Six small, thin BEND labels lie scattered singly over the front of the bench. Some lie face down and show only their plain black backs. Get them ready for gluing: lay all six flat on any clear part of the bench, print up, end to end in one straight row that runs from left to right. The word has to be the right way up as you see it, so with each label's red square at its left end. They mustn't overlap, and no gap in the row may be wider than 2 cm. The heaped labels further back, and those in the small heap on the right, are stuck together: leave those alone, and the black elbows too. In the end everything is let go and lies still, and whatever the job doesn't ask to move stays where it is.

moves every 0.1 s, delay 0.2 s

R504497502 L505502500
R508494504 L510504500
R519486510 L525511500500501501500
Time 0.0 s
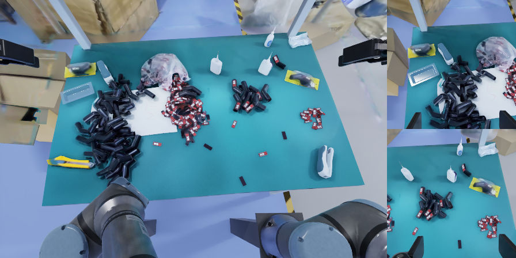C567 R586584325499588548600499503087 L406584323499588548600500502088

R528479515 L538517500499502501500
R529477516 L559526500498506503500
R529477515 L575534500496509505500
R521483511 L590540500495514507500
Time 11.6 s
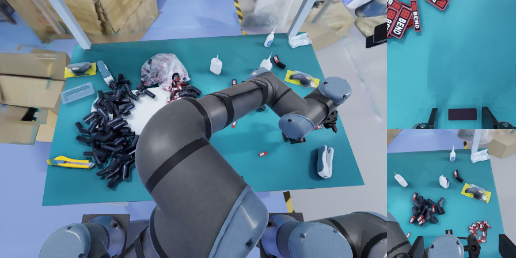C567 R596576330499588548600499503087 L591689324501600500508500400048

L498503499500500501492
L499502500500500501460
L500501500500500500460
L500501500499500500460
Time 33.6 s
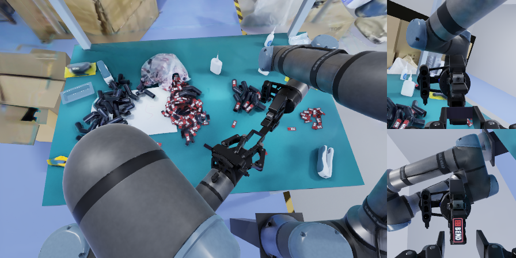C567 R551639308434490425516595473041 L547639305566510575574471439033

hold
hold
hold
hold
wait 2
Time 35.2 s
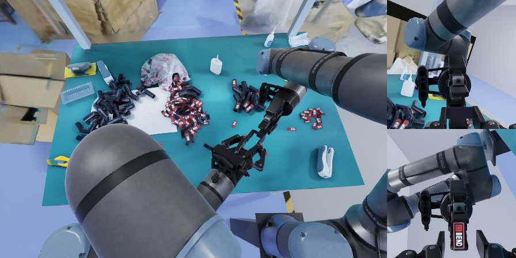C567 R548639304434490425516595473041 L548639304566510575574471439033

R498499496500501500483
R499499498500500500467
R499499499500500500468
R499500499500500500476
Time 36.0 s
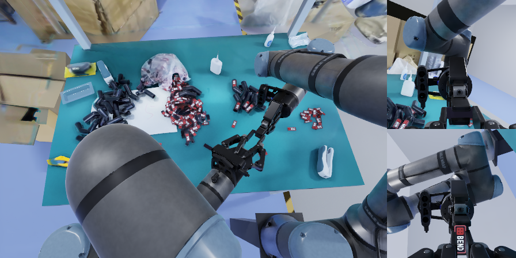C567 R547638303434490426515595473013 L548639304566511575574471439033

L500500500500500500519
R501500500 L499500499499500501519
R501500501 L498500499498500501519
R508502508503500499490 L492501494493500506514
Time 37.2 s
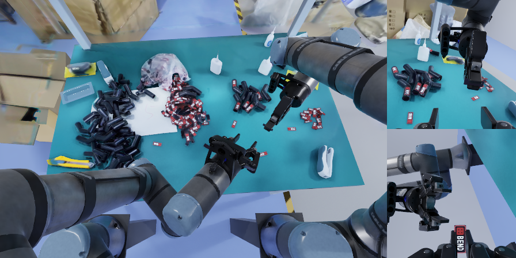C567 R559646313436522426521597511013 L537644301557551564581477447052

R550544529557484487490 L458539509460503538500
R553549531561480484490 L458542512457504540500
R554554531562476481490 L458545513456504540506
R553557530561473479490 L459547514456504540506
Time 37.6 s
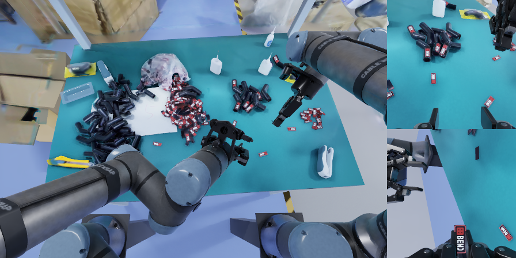C567 R570655319447558438526581553013 L528653303539581544586486451052

R547558527558469476490 L462549514461505535512
R542557524556468474490 L465550514467505529512
R533553519548470474490 L471550514478505520514
R525549515541473475490 L477551513486504512513
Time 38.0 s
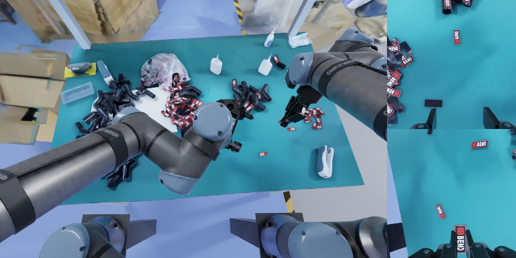C567 R581668325469587463522545587013 L520664306514598516587496451057

R516540510529479481490 L483548511492504507508
R510534506520485486490 L488546509496503503507
R505526503512491491490 L493540506498503501500
R503522501507495495490 L495536503
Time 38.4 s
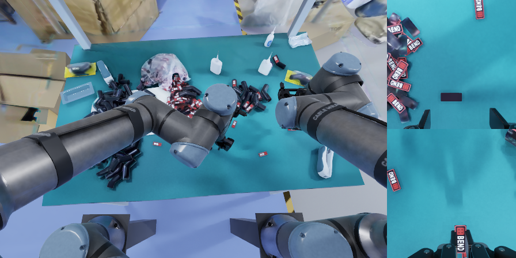C567 R588681329494599492505508600013 L514676309501600501585500448070

R502517500503498497490 L498529501
R501514500 L499524500
R501509500 L500519499
R500506500 L500515499
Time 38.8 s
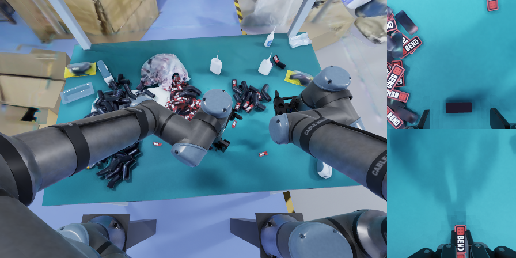C567 R589686330500600500500500600013 L513686311500600500584500446071

R500504500 L500511499
R500503500 L500507499
R501502500 L500504500
L500502500
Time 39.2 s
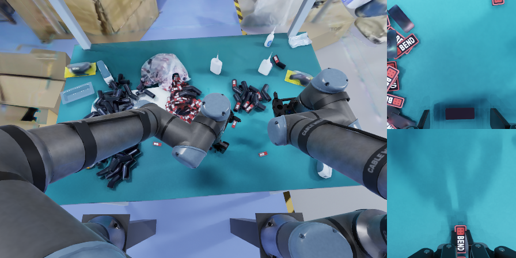C567 R589688330500600500500500600013 L513689311500600499584500446071

hold
hold
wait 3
R500500500500500500515 L500500500500500500480
R500500500500499500515 L500500500500499500480
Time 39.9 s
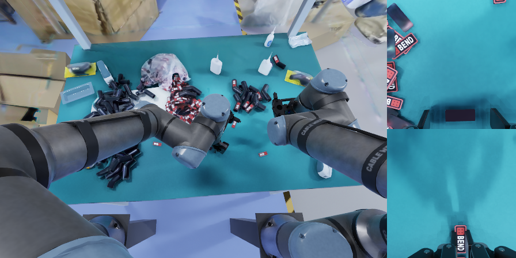C567 R589688330500600500500500600013 L513690311500600499584499446071

R500500500500499500515 L500500500500499500476
R499500500500500500515 L500500500500500500476
R499500500500500500506 L500500500500500500486
R499500500 L500500500500500500492
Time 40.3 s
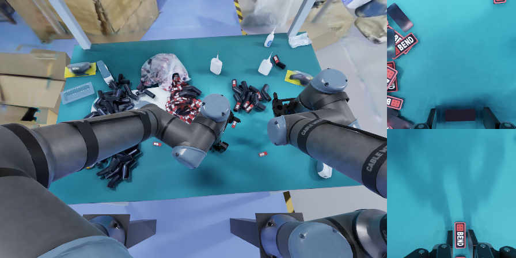C567 R589688330500600500499500600025 L513690311500600499584499446054

R500500500 L500500500500500500492
R500500500 L500500500500500500492
L500500500500500500460
R500500500 L500500500500500500460
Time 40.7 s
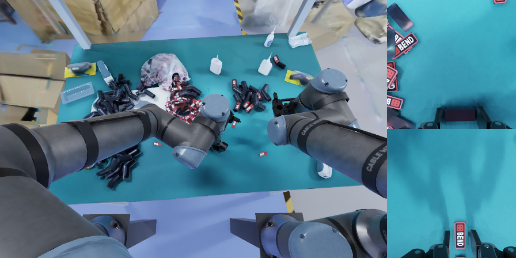C567 R589688330500600500499500600028 L513690311500600499584499447043

L500500500500500500460
L500500500500500500461
R500500500 L499498499500500500466
L499498499500500500466
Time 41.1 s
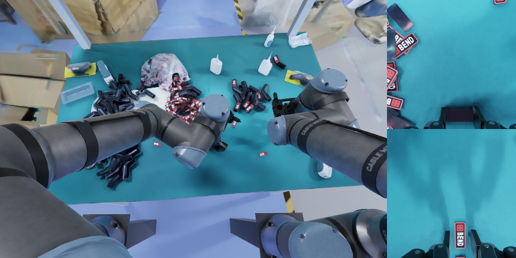C567 R589688330500600500499500600028 L513690311500600499585499447034

L499498500500500500466
L500498500
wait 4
R500496500 L500496500
R500493500 L500493500
R499483499496503504500 L502485500
R497474499493506507500 L503477499500499500490
R494461498484513513500 L507466497501498500490
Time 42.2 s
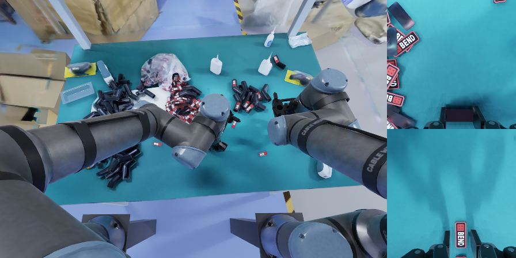C567 R589688329500600499499501600028 L512688310500600499585499447034

R491451497477518517500 L511457495
R485441495469523520500 L517450492505497496490
R480435493463526523500 L522446491509496492490
R473433489457528523507 L527444489518496484490
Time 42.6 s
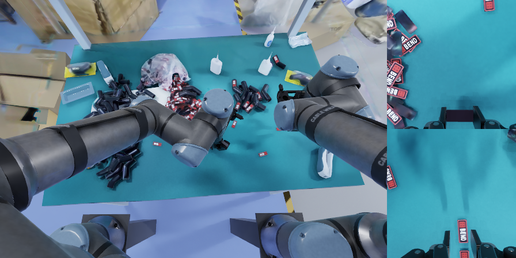C567 R587678329488598486509516598028 L514680309500600500585500448034

R467432487454528522507 L531444488525496477490
R461435485450527520510 L534445487533496470490
R456438483448526518510 L537445486538496465490
R452443480446524516507 L539445486541496461490
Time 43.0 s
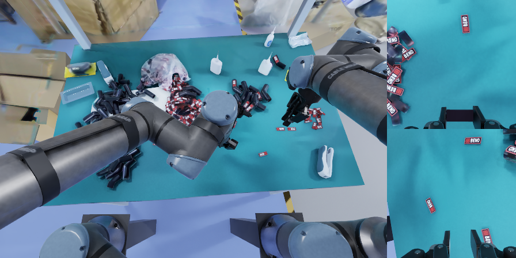C567 R581665326467586461522547585031 L520668308511599513587496450034

R449447477445521515506 L541445485543497459490
R447453474443518513500 L542445486543497458490
R446458471442515512500 L544446486544497457490
R448465470443511510500 L544450489543498456490
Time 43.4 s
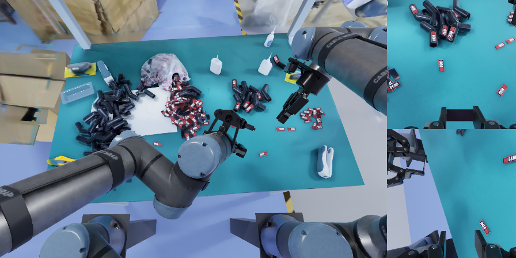C567 R569650320444552435526585546041 L531654305541578547585485450034

R452471469444508509500 L544453492544498456490
R460478473452505507500 L540462496540499459490
R468484476459503506500 L535470499537499462490
R477490484471502504500 L526478499529499469490
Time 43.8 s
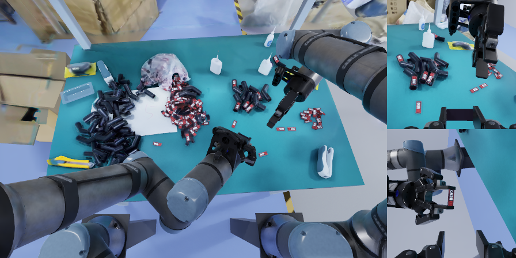C567 R556642312435512425519598499041 L541644304559546566580477445034

R485494488480501503500 L518486499522499477490
R491497493488500502500 L509493498514500485490
R495498496493500501500 L504498498507500492490
R498499498497500500500 L502500499504500496490
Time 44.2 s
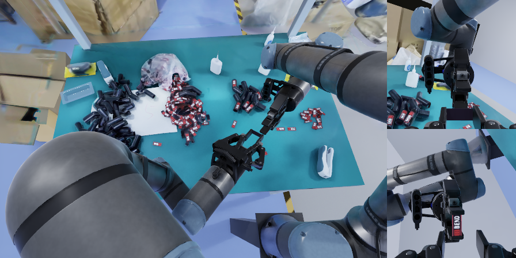C567 R551639308434492425516596476041 L547639305565515574575472440034

hold
hold
hold
hold
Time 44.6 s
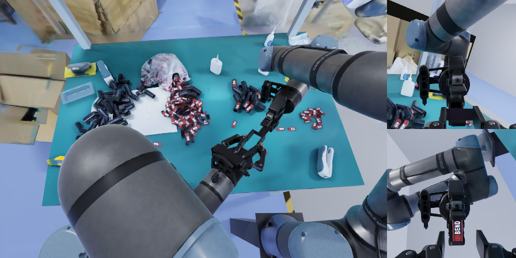C567 R551639308434490425515595474041 L548638304566511574574471439034

hold
hold
hold
R499499499
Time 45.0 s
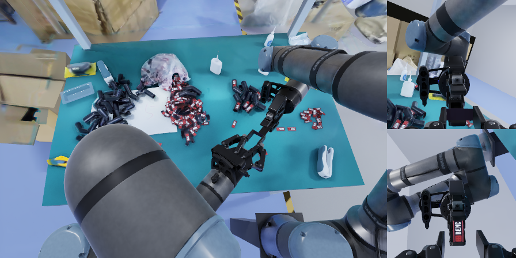C567 R550639308434490425516595473041 L548639304566510574574471439034

R498499497
R494498493
R491497488
R489497486
R488498486
R490498489500500501492
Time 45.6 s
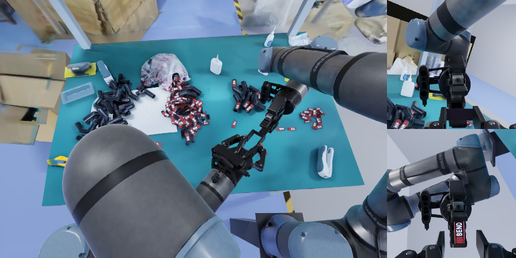C567 R549639306434490426516595473041 L548639304566511574574471439034

R493499492500500501492
R496500495500500501483
R498500497500500500483
R499500499500500500467
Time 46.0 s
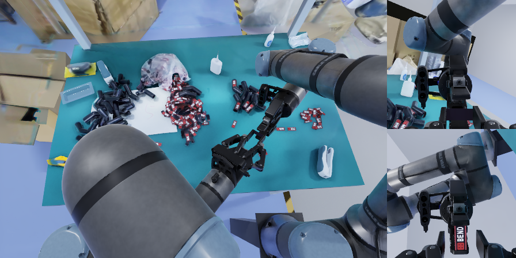C567 R547638303434490426515595473037 L548639304566511574574471439034

R499500499500500500468
R500500500500500500476
R500500500500500500477
R500500500500500500487
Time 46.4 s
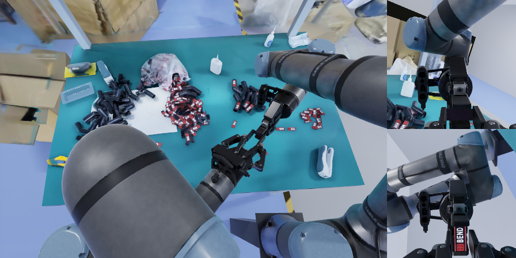C567 R547638303434490426515595473013 L548639304566511574574471439034

R500500500500500500487
R500500500500500500487 L500500500499500500518
L500500500499500500518
R501500501 L499500499499500500518
